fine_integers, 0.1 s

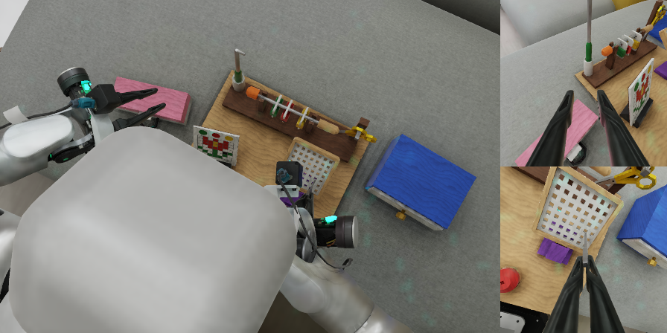R 240 -77 124, 60 3 -80, 44 -85 30, 3. L 251 185 141, 79 -51 -34, -54 -84 0, 23. Camera 114 -53 1007, 14 8 -99, 49 -87 0
23997,-7658,12368,27303,8001,9270,317,25126,18458,14051,22440,-6572,15749,2281

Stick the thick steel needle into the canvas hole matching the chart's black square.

24063,-7622,12353,27316,8045,9293,0,25137,18480,14038,22444,-6569,15734,2310
